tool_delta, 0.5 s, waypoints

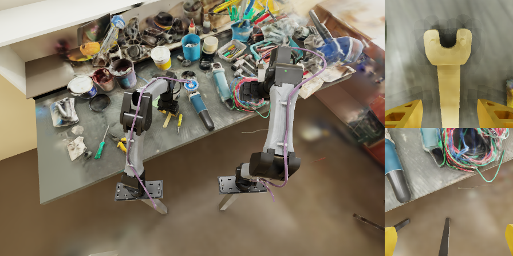R 238 617 480, -4 90 44, 100 2 4, 93. L -139 901 589, 0 100 -1, 95 -1 -32, 44. Camera 925, -2 88 48, 100 2 0

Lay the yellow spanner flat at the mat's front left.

R500500500 L500498513500501500501
